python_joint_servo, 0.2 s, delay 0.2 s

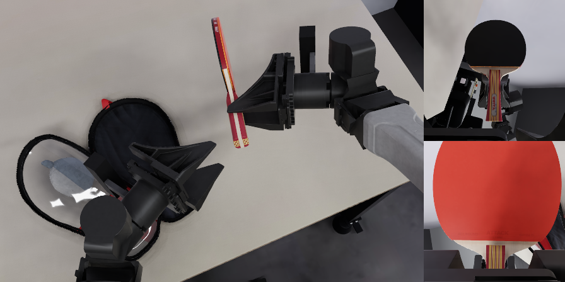R joints -3 106 69 6 -65 70, 419 -103 205, 41 89 -21, -22 -13 -97, 25. L joints -24 99 43 53 32 -104, 356 -41 214, 56 -82 -4, 25 12 96, 60. Camera 137 37 841, 37 -13 -92, -33 -94 0
right.servo_j([-0.056, 1.850, 1.208, 0.107, -1.140, 1.226])
right.gripper.move(0.025)
left.servo_j([-0.414, 1.721, 0.751, 0.917, 0.558, -1.822])
left.gripper.move(0.060)

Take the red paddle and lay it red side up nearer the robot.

right.servo_j([-0.137, 1.809, 1.319, -0.336, -1.001, 0.577])
right.gripper.move(0.000)
left.servo_j([-0.278, 1.460, 0.577, 0.861, 0.720, -1.824])
